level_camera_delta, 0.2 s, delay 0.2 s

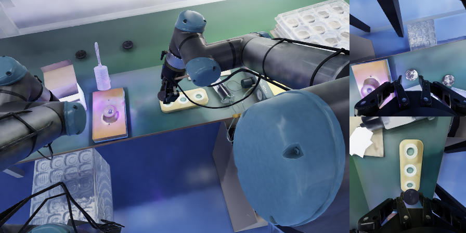R -63 688 489, -29 95 -6, 22 0 -98, 49. L -402 696 391, 0 99 12, -100 0 0, 56. Camera 751, -3 86 50, 100 4 0

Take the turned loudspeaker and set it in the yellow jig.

R504507502500500499461 L497504501500500500501
